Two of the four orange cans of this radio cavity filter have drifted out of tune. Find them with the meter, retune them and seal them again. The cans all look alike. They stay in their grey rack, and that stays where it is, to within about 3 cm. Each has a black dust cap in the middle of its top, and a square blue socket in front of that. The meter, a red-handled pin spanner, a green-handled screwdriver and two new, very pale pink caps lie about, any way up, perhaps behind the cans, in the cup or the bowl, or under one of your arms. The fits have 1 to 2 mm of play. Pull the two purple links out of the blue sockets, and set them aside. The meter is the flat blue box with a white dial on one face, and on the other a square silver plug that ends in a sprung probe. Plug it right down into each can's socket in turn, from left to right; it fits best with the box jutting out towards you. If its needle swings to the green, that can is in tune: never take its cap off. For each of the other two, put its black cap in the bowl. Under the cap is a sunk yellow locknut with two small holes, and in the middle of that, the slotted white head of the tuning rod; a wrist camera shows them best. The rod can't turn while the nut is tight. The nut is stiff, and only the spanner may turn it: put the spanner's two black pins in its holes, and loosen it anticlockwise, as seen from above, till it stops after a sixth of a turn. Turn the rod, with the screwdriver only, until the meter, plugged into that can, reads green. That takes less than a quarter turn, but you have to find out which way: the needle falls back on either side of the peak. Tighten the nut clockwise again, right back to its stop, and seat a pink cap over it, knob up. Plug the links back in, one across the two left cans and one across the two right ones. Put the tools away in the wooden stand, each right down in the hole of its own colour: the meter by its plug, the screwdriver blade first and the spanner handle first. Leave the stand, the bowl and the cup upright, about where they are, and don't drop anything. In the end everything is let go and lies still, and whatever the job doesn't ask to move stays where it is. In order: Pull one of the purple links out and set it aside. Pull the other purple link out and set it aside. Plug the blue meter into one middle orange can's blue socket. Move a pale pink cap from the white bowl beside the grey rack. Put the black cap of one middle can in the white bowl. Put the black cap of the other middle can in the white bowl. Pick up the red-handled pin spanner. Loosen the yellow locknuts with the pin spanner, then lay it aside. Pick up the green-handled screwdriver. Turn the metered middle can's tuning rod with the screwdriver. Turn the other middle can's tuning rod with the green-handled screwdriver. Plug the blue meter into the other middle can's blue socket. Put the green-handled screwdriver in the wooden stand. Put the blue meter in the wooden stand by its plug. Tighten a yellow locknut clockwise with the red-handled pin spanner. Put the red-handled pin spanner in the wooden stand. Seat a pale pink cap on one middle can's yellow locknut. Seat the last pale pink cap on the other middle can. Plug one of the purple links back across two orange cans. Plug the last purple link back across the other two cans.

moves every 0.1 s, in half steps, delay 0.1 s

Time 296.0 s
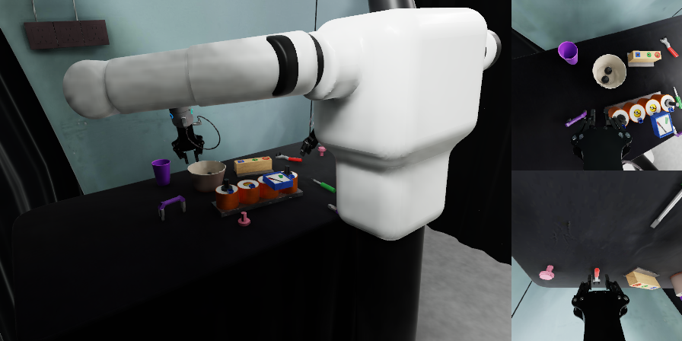C522 R550618577466589532431499427032e621513511 L456591494502591541595486527024e446520389

R495514506e493518501 L499492484e498484481
R494516504e493518501 L499494484501502498500e498484481
R492514503 L496492487
R492514503 L496494487503500499500
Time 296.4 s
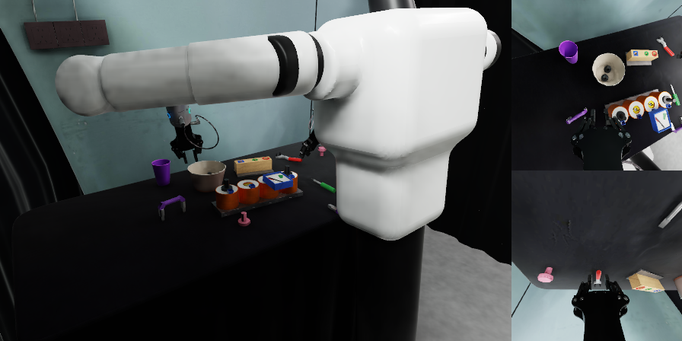C522 R550620578466589532431499428032e619515512 L455590492503591541595485526024e445518386

R491512504 L500494487
R493508501 L500496491
R496502500 L502496496
R496500500
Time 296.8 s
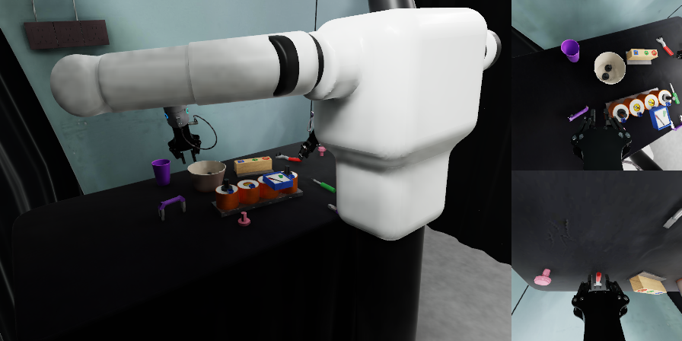C522 R549622578466589532431499427032e617517512 L455589490503591542595485526024e445518383

hold
R496500498
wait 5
R494512504
R491520509
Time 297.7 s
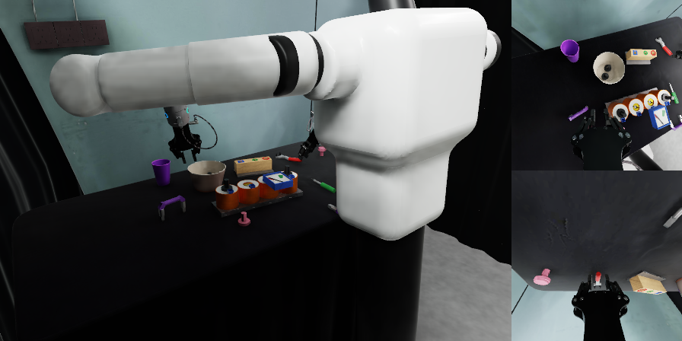C522 R548622579466589532431499427032e617517512 L455589489503591542595485526024e445518383

R493520510
R495516509
R495514506503502499500
R495514506
